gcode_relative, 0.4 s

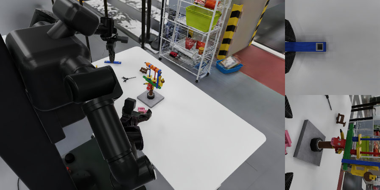R 331 -54 76, 82 48 -31, 51 -86 0, 94. L 473 500 18, 0 0 -100, -69 -73 0, 18. Camera -163 -689 924, 45 57 -69, 79 -61 1

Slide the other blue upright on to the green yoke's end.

T2 G91 G1 X-4.2 Y-46.7 Z49.4 A-9.9 B-5.8 C-3.3 S0.0
